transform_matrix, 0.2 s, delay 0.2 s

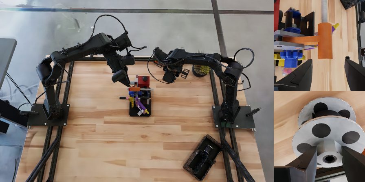R 268 -188 57, 34 -17 -92, 46 89 0, 24. L 99 61 224, -56 -50 -66, -77 1 64, 31. Camera -300 14 1030, 41 1 -91, 1 -100 0
right matrix: -0.821 0.460 0.339 0.268 0.427 0.888 -0.172 -0.188 -0.380 0.003 -0.925 0.057; gripper: 0.024
left matrix: 0.313 -0.766 -0.562 0.099 -0.867 0.012 -0.499 0.061 0.388 0.643 -0.660 0.224; gripper: 0.031

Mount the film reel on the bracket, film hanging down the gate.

right matrix: -0.820 0.461 0.339 0.268 0.427 0.887 -0.173 -0.187 -0.381 0.003 -0.925 0.057; gripper: 0.000
left matrix: 0.317 -0.765 -0.560 0.087 -0.868 0.004 -0.497 0.049 0.383 0.644 -0.662 0.206; gripper: 0.032
